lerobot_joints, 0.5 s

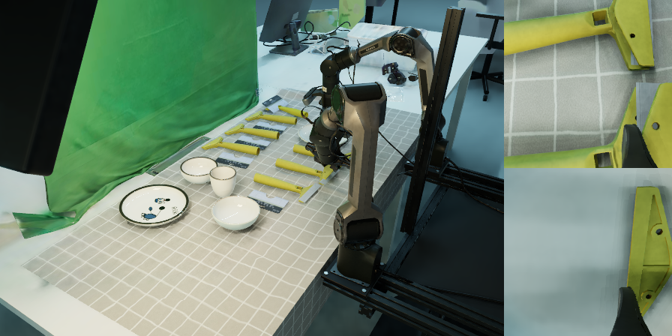R joints 3 109 -72 -9 56 0, 342 -295 43, -6 -9 -99, 11 -99 8, 38. L joints -45 97 -46 -61 22 103, 210 -23 47, 10 -60 -80, -99 2 -14, 27. Camera -250 1087 746, 48 -71 -52, -83 -56 0
{"right_j1.pos": 2.7, "right_j2.pos": 109.4, "right_j3.pos": -71.7, "right_j4.pos": -9.1, "right_j5.pos": 55.5, "right_j6.pos": 0.2, "right_grip.pos": 39, "left_j1.pos": -45.3, "left_j2.pos": 96.9, "left_j3.pos": -46.1, "left_j4.pos": -61.2, "left_j5.pos": 22.1, "left_j6.pos": 102.8, "left_grip.pos": 27}

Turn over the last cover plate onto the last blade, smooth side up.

{"right_j1.pos": 2.7, "right_j2.pos": 110.8, "right_j3.pos": -69.1, "right_j4.pos": -9.2, "right_j5.pos": 50.8, "right_j6.pos": 0.5, "right_grip.pos": 38, "left_j1.pos": -45.6, "left_j2.pos": 99.8, "left_j3.pos": -46.1, "left_j4.pos": -68.7, "left_j5.pos": 20.0, "left_j6.pos": 110.8, "left_grip.pos": 22}
